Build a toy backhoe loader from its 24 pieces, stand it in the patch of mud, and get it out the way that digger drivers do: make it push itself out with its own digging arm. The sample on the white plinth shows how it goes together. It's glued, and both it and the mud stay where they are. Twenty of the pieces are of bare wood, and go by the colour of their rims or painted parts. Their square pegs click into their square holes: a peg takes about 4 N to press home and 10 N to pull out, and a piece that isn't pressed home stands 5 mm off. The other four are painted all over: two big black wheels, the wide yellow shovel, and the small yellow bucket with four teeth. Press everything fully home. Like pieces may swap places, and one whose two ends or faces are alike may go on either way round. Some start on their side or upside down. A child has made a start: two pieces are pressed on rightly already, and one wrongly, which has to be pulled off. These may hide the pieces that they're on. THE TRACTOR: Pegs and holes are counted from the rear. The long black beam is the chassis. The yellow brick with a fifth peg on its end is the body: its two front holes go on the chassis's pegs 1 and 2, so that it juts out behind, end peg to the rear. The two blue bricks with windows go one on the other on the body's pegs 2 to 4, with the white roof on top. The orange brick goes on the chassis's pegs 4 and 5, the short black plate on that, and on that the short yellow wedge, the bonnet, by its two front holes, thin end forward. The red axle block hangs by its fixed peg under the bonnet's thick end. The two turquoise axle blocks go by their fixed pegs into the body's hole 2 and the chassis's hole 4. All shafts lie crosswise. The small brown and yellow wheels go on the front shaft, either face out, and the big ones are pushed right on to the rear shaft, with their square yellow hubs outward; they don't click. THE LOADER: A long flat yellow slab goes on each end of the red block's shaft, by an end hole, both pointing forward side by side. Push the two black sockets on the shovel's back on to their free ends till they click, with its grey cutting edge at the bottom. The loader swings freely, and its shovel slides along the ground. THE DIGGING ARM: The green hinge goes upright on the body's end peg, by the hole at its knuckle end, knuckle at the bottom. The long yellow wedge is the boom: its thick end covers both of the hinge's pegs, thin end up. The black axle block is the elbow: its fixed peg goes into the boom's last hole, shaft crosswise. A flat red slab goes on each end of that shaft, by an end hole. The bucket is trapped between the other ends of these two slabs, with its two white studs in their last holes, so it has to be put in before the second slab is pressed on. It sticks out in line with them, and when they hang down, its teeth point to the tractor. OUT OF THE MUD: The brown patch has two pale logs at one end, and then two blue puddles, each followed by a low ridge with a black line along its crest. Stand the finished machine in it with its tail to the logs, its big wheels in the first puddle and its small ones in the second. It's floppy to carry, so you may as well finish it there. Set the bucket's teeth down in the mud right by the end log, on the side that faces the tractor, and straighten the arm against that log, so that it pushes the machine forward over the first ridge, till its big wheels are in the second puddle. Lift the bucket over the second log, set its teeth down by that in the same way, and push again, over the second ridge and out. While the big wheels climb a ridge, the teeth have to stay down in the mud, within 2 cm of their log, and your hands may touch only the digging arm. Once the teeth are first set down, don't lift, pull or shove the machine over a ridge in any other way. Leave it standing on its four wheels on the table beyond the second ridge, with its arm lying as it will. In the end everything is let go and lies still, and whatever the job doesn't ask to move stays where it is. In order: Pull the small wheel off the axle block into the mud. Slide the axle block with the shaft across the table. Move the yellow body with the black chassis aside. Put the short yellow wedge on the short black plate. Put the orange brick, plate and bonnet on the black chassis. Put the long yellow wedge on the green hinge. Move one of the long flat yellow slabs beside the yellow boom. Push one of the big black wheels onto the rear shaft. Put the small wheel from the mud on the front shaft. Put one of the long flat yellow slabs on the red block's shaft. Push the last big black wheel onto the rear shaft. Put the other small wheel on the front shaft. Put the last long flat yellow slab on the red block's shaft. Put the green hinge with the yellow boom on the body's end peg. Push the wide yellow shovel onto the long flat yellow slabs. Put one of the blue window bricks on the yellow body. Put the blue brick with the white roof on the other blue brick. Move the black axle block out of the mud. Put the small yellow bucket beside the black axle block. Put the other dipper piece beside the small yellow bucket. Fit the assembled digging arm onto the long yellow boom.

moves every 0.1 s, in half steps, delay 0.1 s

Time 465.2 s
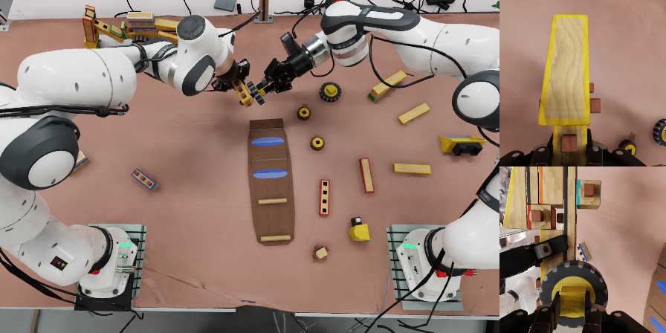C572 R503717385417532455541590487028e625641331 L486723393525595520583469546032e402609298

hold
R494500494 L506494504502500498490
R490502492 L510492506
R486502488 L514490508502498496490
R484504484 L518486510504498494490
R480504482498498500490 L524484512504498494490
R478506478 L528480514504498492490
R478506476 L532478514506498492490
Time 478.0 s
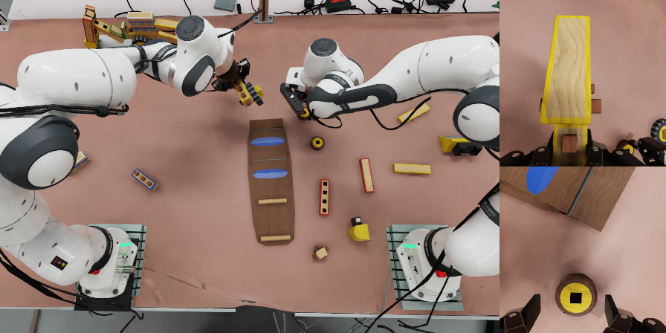C572 R547760387500600499451501587074e616626318 L487722393526594520583467546032e402609298

R500520506
R500516504
R500514504
R500514504
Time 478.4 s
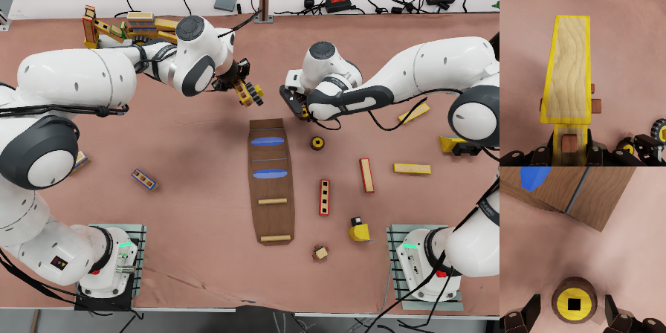C572 R547763387500600499451501587074e615627319 L487722393526594520583467546032e402609298

R502512504
R502512504
R502508504
R500506504
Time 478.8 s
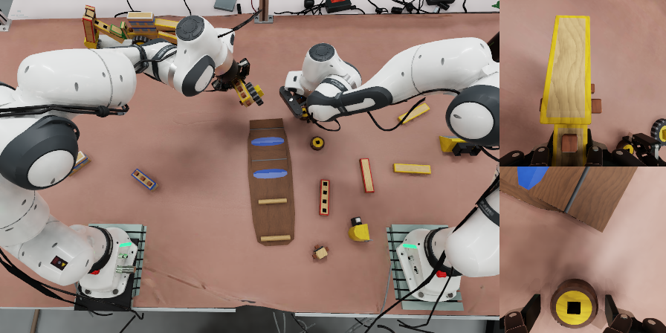C572 R547765387500600499451501587074e615628320 L487722393526594520583467546032e402609298

R500502504
R500502504
R502500504
R502502504
hold
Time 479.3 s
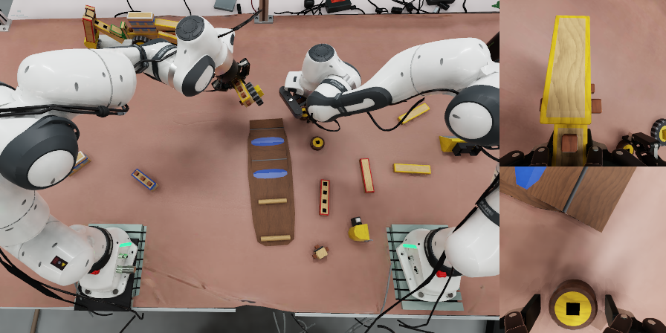C572 R547765387500600499451501587074e615629320 L487722393526594520583467546032e402609298

hold
hold
hold
hold
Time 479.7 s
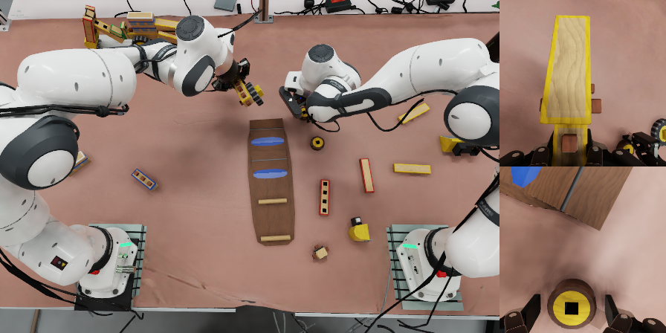C572 R547766387500600500452500588074e614629320 L487722393526594520583467546032e402609298

R502500500500500500460
R500500498500500500460
R500500498500500500460
R500500498500500500460
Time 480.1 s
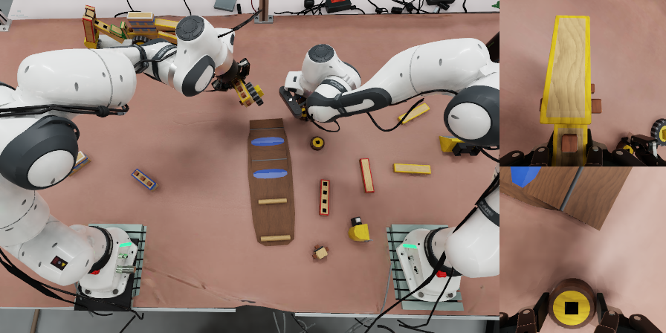C572 R547766387501600500452500588054e614629320 L487722393526594520583467546032e402609298

R500500498500500500460
R500500498500500500460
R500500498500500500460
hold
